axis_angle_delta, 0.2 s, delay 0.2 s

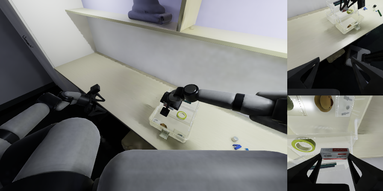R 524 -108 137, 33 -7 -94, 51 85 12, 70. L 462 292 200, 22 -71 -67, -94 -33 4, 90. Base. Camera 62 58 682, 71 1 -71, 1 -100 0

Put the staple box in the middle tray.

right position: 0.1 -0.2 0.0; rotation: -0.73 0.37 -0.57 0.4; gripper: 5.9
left position: 0.0 0.0 0.0; rotation: -0.47 0.86 0.20 0.1
base: 0.0 0.0 0.0
